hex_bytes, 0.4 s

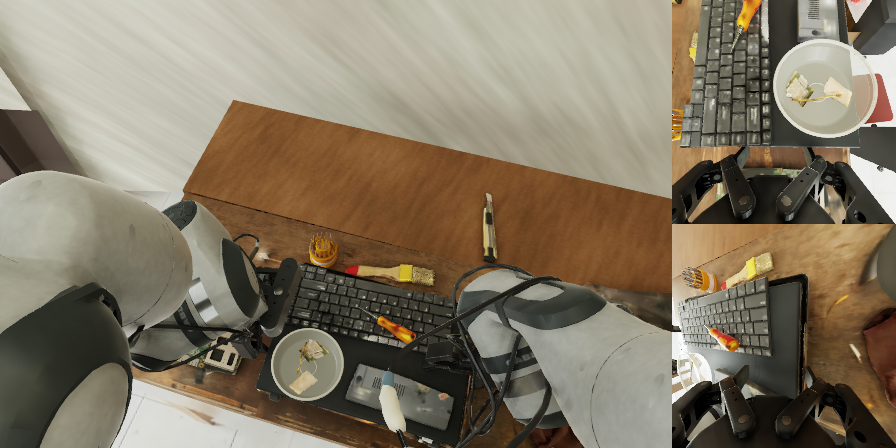R 189 871 239, -41 90 12, 86 43 -26, 89. L -112 890 327, 28 96 -7, -27 0 -96, 88. Camera 941, 0 85 53, 100 0 0

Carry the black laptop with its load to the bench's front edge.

80589992D8047FE80F01878D7FB9387FA80B80A02D
